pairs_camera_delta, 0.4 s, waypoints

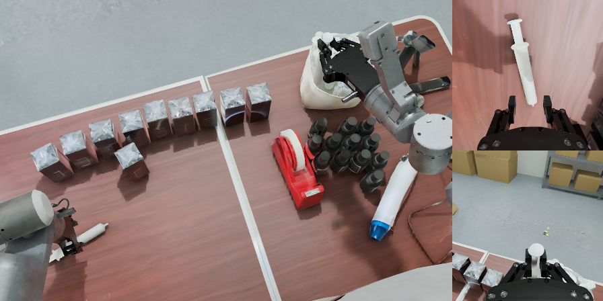R 175 -184 814, -48 -70 53, 85 -52 8, 10. L -302 168 936, 2 28 96, -39 -88 26, 38. Camera 1012, 0 -33 -94

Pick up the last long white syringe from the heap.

R: position x=+10 y=-4 z=+3 rotation rx=+0.2 ry=+1.3 rz=+0.6 grip=-10 | L: position x=-10 y=+8 z=+8 rotation rx=-2.6 ry=-3.4 rz=-6.2 grip=+1
